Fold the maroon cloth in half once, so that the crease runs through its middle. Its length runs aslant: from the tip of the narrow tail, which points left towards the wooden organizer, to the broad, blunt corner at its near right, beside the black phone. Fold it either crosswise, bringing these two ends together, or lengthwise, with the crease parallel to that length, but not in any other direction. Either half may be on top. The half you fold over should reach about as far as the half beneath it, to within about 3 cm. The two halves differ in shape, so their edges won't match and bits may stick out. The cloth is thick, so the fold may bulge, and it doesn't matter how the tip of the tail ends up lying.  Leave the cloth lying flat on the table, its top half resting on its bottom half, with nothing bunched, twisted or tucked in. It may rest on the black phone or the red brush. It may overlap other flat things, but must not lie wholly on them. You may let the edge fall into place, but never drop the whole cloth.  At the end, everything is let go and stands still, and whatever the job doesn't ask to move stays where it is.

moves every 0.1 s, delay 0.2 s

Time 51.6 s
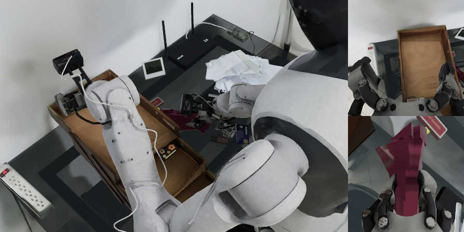C550 R509775471432569523512479597040e628720444 L429694432450561561578502563121e490704337

R500495500500500500495
R500496500500500500493
R500498501500500500493
R500499501500500500493
R500499501500500500493
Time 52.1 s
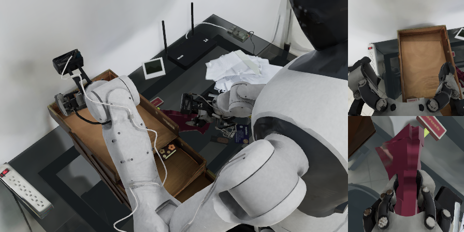C550 R509774471432569523512479597032e628720444 L429694432450561561578502563121e490704337

R500499501500500500493
R500499500500500500493
R500499500500500500495
R500500500500500500495
R500500500500500500506
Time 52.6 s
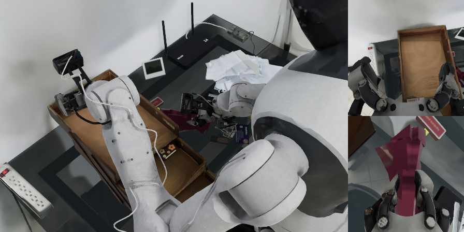C550 R509774471432569523512479597028e628720444 L429694432450561561578502563121e490704337

hold
hold
hold
R500493500498500500500
R500486500496500500500
R499481500491500502500
